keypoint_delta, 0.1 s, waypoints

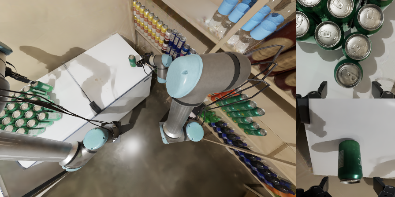R -74 625 529, -70 54 47, -56 -1 -83, 82. L -902 608 300, 0 100 0, -90 0 45, 79. Camera 757, 2 97 26, 100 -2 0

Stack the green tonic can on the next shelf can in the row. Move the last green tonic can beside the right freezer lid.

R457528526501500500500500501 L494537490496499501504499497
